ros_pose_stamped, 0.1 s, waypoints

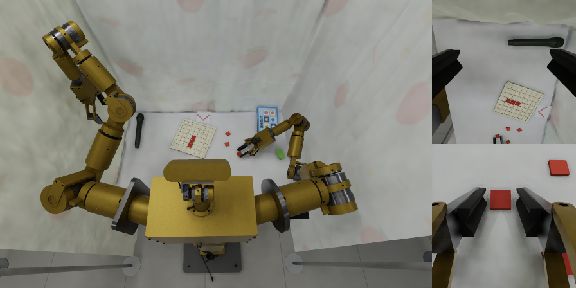R 373 -189 17, -17 70 -69, 97 23 0, 35. L 404 467 392, 0 3 -100, 100 2 0, 91. Camera -200 -48 1248, 46 0 -89, -1 -100 -1
right_pose: {position: {x: 0.3730, y: -0.1894, z: 0.0167}, orientation: {x: -0.570, y: -0.723, z: -0.243, w: 0.306}}
right_gripper: {position: 0.0354}
left_pose: {position: {x: 0.4043, y: 0.4674, z: 0.3920}, orientation: {x: -0.699, y: -0.715, z: -0.010, w: 0.012}}
left_gripper: {position: 0.0910}

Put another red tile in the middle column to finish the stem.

right_pose: {position: {x: 0.3724, y: -0.1899, z: 0.0161}, orientation: {x: -0.568, y: -0.725, z: -0.238, w: 0.307}}
right_gripper: {position: 0.0194}
left_pose: {position: {x: 0.4045, y: 0.4676, z: 0.3921}, orientation: {x: -0.699, y: -0.715, z: -0.010, w: 0.012}}
